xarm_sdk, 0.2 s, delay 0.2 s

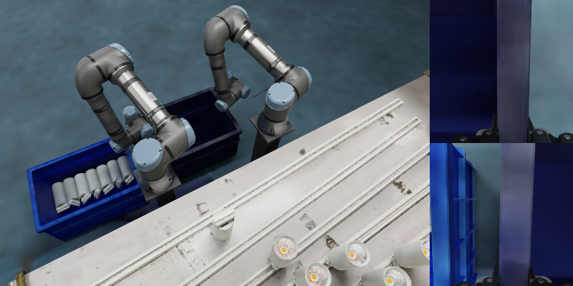R -432 -289 373, 0 0 -100, 2 100 0, 27. L -421 291 371, 0 1 -100, 2 100 1, 27. Camera 570 -327 1803, -47 25 -85, 48 88 0
right.set_servo_cartesian([-431.6, -289.2, 372.7, -179.9, 0.0, 178.8])
right.set_gripper_position(266)
left.set_servo_cartesian([-420.7, 290.7, 370.6, 179.6, 0.1, 179.1])
left.set_gripper_position(265)

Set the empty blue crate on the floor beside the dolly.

right.set_servo_cartesian([-431.4, -245.8, 404.5, -179.9, -0.4, 178.8])
right.set_gripper_position(4)
left.set_servo_cartesian([-419.8, 333.8, 402.8, 179.6, 0.0, 179.1])
left.set_gripper_position(3)
